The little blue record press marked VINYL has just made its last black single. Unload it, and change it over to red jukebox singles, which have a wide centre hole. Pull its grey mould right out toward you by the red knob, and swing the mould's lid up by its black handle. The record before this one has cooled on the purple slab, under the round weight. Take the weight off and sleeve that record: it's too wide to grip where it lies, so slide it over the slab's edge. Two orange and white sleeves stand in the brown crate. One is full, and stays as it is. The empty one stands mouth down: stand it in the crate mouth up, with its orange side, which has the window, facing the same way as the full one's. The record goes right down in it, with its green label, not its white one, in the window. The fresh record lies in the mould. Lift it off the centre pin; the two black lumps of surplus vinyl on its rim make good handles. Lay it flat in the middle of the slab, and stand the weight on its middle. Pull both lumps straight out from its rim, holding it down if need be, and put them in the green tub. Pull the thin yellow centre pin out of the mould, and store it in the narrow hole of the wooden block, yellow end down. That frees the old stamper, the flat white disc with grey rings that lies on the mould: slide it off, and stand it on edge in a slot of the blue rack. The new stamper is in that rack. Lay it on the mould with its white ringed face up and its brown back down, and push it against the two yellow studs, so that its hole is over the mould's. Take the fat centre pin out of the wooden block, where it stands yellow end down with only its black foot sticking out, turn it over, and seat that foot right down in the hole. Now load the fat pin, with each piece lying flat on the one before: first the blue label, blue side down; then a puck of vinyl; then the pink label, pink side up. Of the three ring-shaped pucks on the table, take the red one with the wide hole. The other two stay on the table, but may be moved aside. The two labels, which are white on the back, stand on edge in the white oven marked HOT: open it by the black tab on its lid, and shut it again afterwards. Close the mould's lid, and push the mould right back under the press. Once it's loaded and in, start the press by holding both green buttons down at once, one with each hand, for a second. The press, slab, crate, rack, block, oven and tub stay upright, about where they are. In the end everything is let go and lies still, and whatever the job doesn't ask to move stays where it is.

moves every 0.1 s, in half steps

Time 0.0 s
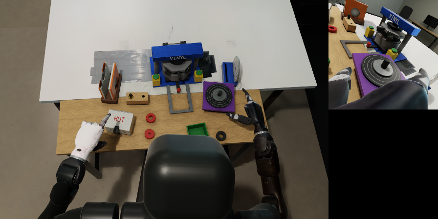C566 R576764375425527560549463579102e606771270 L453748338534583544518448584091e406766257

L534508528500498498460
L569514554500498496460
L600510563501504490469
L606504564503502486486e637572597
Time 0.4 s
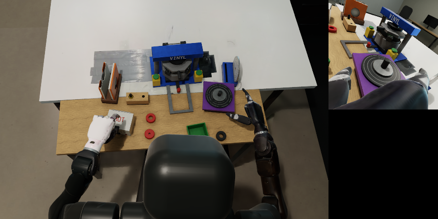C566 R576764375425527560549463579102e606771270 L463752347533583545514449585040e417773268

L608506562501500484495e660570577
L613506560501498478500
L607512560499496474500
L605518558496496472500
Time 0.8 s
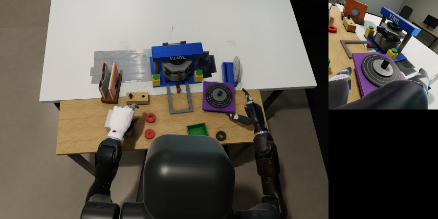C566 R576764375425527560549463579102e606771270 L480755358540580546505449586037e441782279

L599524561494494470500e649514514
L593528561492494468500e647506510
L590534565488496467500
L580538570486498469500
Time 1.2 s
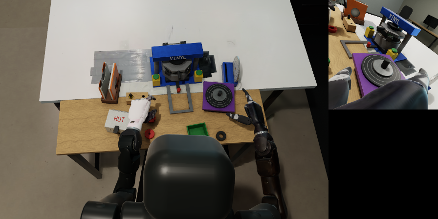C566 R576764375425527560549463579102e606771270 L499763373554572543490455589037e467783282

L572540574484502471500
L566542575483504473500
L558544579481508479500
L554544581483512485500
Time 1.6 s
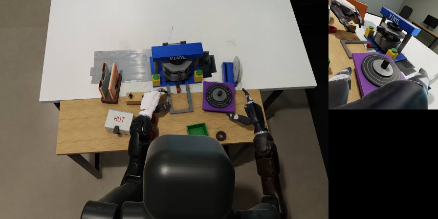C566 R576764375425527560549463579102e606771270 L511775387567567530487471595037e475778292

L551542585486518493500
L547542586484522497500
L523516559492514500500
L504488528
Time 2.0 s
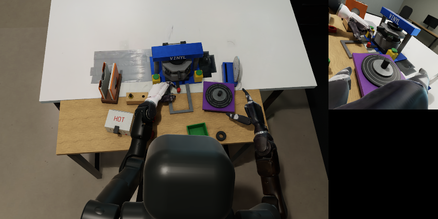C566 R576764375425527560549463579102e606771270 L518784399571569515497481598037e474771306

L501480510
L498488504
L498490504
L498490504
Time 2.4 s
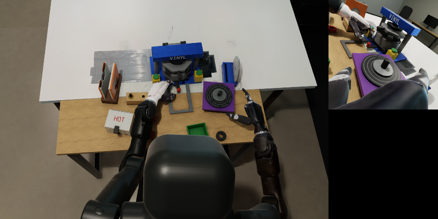C566 R576764375425527560549463579102e606771270 L518783400571568516497480598037e474770306

L498492504
L498494502
hold
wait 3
L512506503
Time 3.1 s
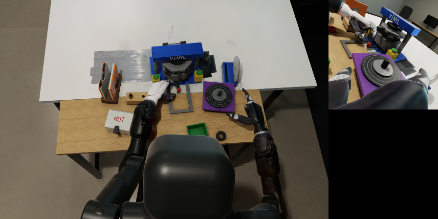C566 R576764375425527560549463579102e606771270 L518782400571568516497480598037e474770307

L526512505
L534516504
L540516504
L526510503
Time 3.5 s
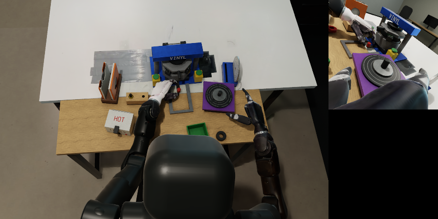C566 R576764375425527560549463579102e606771270 L522785402572567517496479598037e477769308

L516504499
L506500498
L506502498
L506504498
L506502498
L504502498
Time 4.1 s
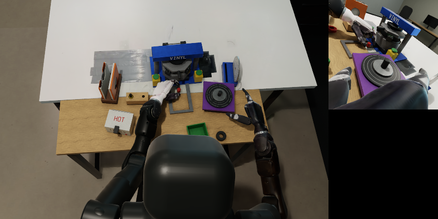C566 R576764375425527560549463579102e606771270 L523785402572568517496479598037e477768308

hold
hold
hold
R500500500500500500460 L500500500500500500466
R500500500500500500460 L500500500500500500466
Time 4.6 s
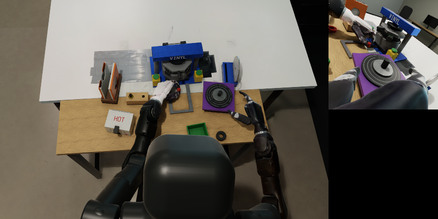C566 R576764375425527560549463579078e606771270 L524785401572568516497480598018e477768308

R500500500500500500463 L500500500502498500487
R500500500500500500479 L500500500500498500487
R500500500500500500494 L500500502500500500487
hold
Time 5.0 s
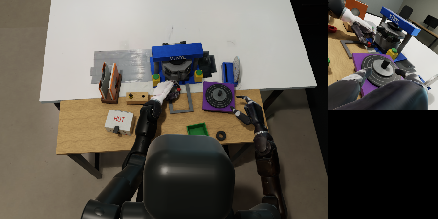C566 R576764375425527560549463579039e606771271 L524785401572568517497479598018e477769308

hold
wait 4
R461510518507498484500 L501500484
R422518538512496467500 L502500466
R388514532518486465500 L507500442
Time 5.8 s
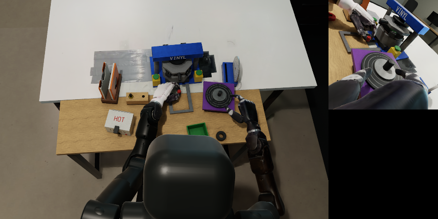C566 R568768378429537560540451577039e603772274 L524785398571568517497480598018e478771304

R381502522522484465500 L508500429
R386498496526478471500e445520517 L510500421e494540430
R385494478531472476500e450522501 L510502419e490538430
R392496470532466492500 L510502419
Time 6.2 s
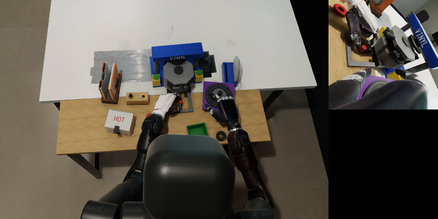C566 R546767377427539556515429569039e595774278 L526785383571568517496480598018e478778292

R402504467530460502500 L510502419
R421508486527462513500 L510500417
R426508506525462519500 L512500417
R455500514515478513500 L509500439
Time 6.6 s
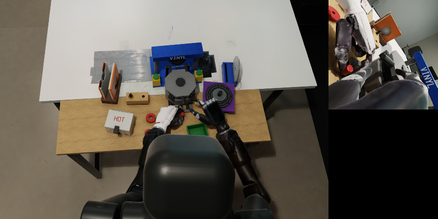C566 R532768373412524542505418557039e592774282 L527785370571568517497480598018e479782280

R483496515504494504500e514480533 L506502462
R494490504e529480520 L505504474
R502496502 L505500474
R508494504 L503500482
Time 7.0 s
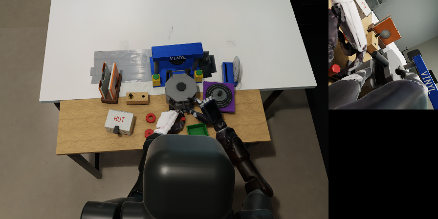C566 R529768375411521540505417556039e594771286 L528785364571568517497479598018e480783275

R504496502 L503500490
L502500496
L502500496
L502500496
L502500496
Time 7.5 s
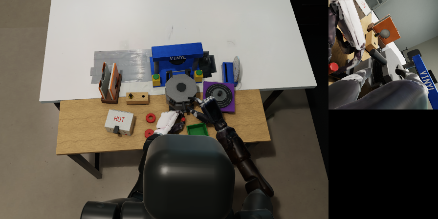C566 R529768375411522540505417556039e595771287 L528785364571568517497479598018e480783274

L502500496
hold
R484502505
R471504512
R461504514
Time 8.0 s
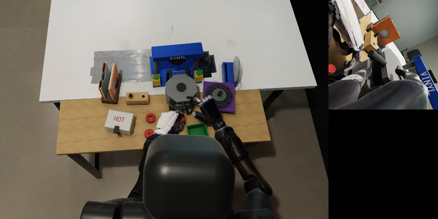C566 R528768376411521540505417556039e593771288 L528785364571568517496479598018e480783274

R457504514e483492527
R470488510496500500500e503486524
R488470507494500498500
R500458504496500498500
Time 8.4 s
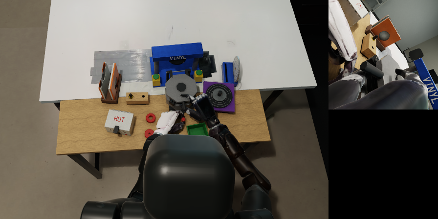C566 R521766377411523539505419559039e592769292 L528785364571568517496479598018e480783274

R502458504496500498500
R502450506494500500500
R502444508494500500500
R501436512494500498500
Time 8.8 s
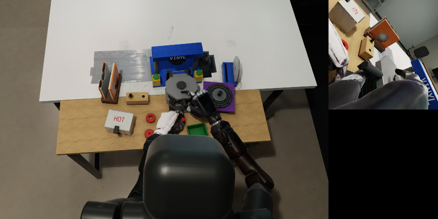C566 R521760378411528537503424565039e595767294 L528785364571568517496479598018e480783274

R501430518492500498500
R499424524492500500500
R500424528492502500500
R498428532492502498500
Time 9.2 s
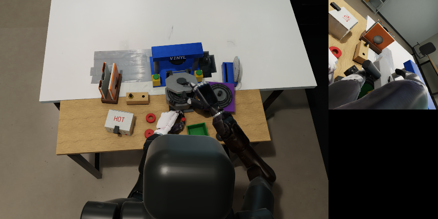C566 R521750381412531535503430571039e596763299 L528785364571568517496479598018e480783274

R496428536492500498500
R496430542490500499500
R496432546490500499500e475462553
R495436548492500498500e467464552
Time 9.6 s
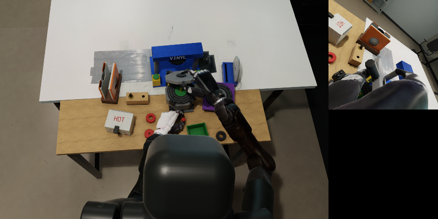C566 R521740387412537530501438578039e594756309 L528785364571568517496479598018e480783274

R495438552492504500500
R491446555490502501500
R491450559488502501500
R493456560488502499500
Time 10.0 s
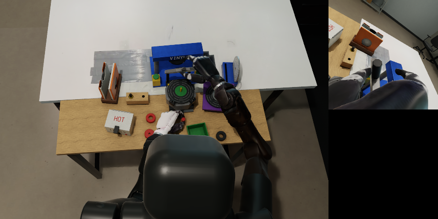C566 R520732397412539528502445583039e589747318 L528785364571568517496479598018e480783274

R491460561488502499500
R491464563490500499500e454448543
R491468563490500499500e450446541
R487476557488502501500
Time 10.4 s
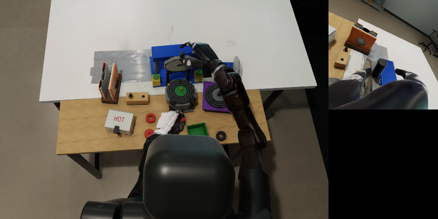C566 R519728409413543524501453588039e582737326 L528785364571568517496479598018e480783274

R487480551490500501500
R488482545492500500500
R488484539492500500500
R489486523
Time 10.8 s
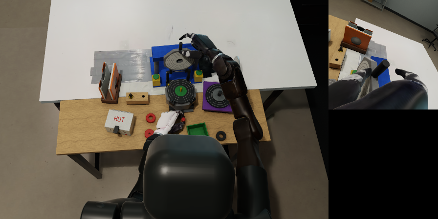C566 R518727418414546522502460592039e576727332 L528785364571568517496479598018e480783274

R489486519498500500500
R491490519496498500500
R491492519
R491492517498500500500
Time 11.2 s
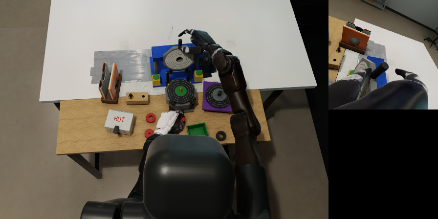C566 R518726422414546520501462593039e573722333 L528785364571568517496479598018e480783274

R492492502
R493490490
R497496484
R503508486
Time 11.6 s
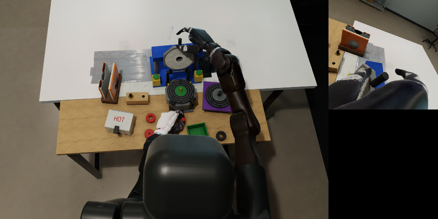C566 R516723421413546520501461592039e572721334 L528785364571568517496479598018e480783274

R506512494
R504512498
R502508500
R502508500
R502506498
R502504498
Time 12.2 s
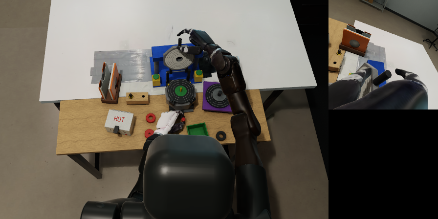C566 R516724420413546520501461592039e573723333 L528785364571568517496479598018e480783274

R502506500
hold
hold
L502500498500500500521
L502500498500500500521
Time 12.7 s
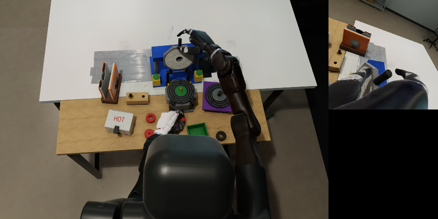C566 R517724420413546520501462592039e573723333 L528785364571568517497479598023e480783274

L502500496500500500511
hold
hold
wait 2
R512492495 L498500506
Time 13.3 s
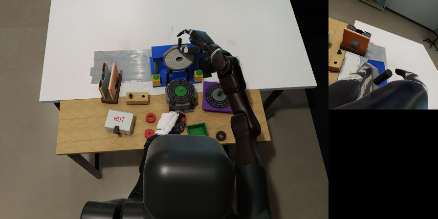C566 R517724420413546520501462592039e573723333 L529785363571568517497479598028e480783273

R526486493 L498500508
R536480494 L488490505
R540480494 L478478499
R572490496506510504500 L470472498
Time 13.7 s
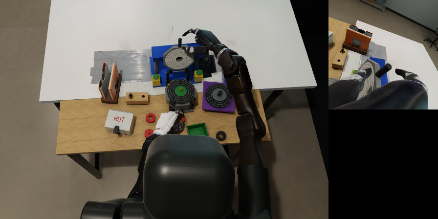C566 R523721418413546521501461592039e579724332 L527783363572568516497480598028e479783274

R604500500512520507500 L466472500
R628518497515526509500 L447464479515506517500
R634530491512526505500 L428454456528512537500
R631534481512526503500 L417456450536516544500
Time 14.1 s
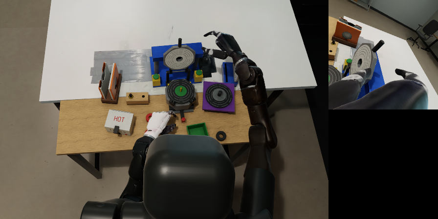C566 R541720418414538535515453587039e590732326 L518776359564574521504470595028e471785273

R629530477512526501500 L419464450535518546500
R624532467512526497500 L420472460533516548500e409502489
R624532463514526495500e550562433 L422470468535516546500e407496493
R620532456514526493500e544562430 L425474476532516544500
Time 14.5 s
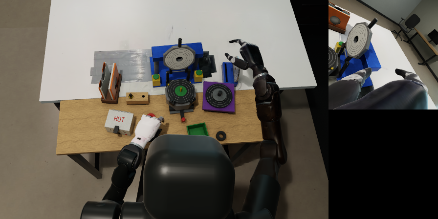C566 R567723412423533555531443576039e602744314 L502768349540585535530452582028e451785271

R611534448512524495500 L421478484533516548500
R605534440514524491500 L422482494535516548500
R609534436513524489500 L424482502535516548500
R604532430513524487500 L424488510535514548500
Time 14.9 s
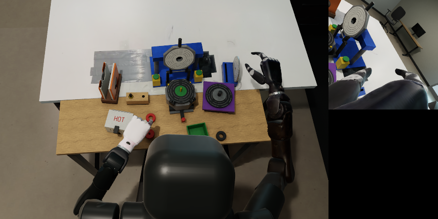C566 R587727401435529570539434564039e610753299 L488766348517583553556448565028e430779272

R602532424513524483500 L427490518535516546500
R592530417513522481500e525542405 L427496526533516546500e386434508
R587530411513520479500e519542401 L424502534531514548500e388422512
R575530406513518479500 L426508542531514550500
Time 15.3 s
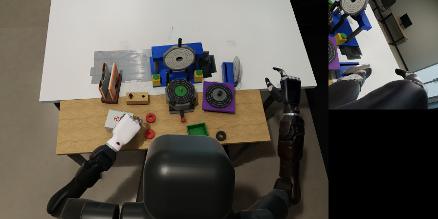C566 R605729386450527582538422549039e616759282 L475765353500570571577455545028e410768273

R569532400513520477500 L431506550533516548500
R543526436505512486500 L435512558531516548500e431424528
R515522473498504494500 L433516566531514548500e438422535
R498508494 L432514578533514548500
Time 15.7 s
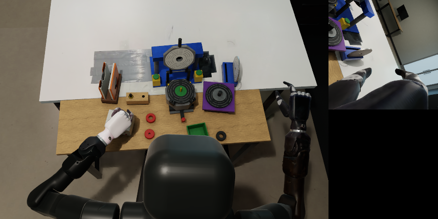C566 R613733376458528586535417544039e618762270 L462769364489549586594476526028e399756278

R496498498 L434516584531514546500
R496498500 L437518594530514544500
L439518601532514544500
L461508566519508525500
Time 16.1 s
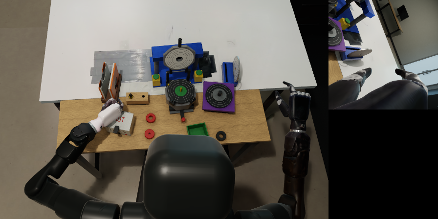C566 R613733376458528586535417543039e618762270 L449774381487526596599502513028e398751285

Re492506504 L488496529506500506500
Re492506504 L504490506
L504496502
L504496502
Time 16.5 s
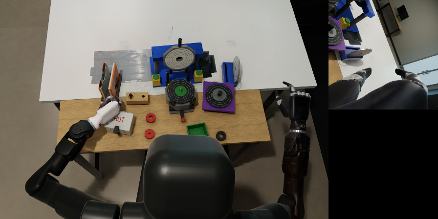C566 R613733376458528587534417543039e617763270 L448774383486525596599503513028e398751287

L502496502e496492506
L502496502e496492506
L498496502
L496496502
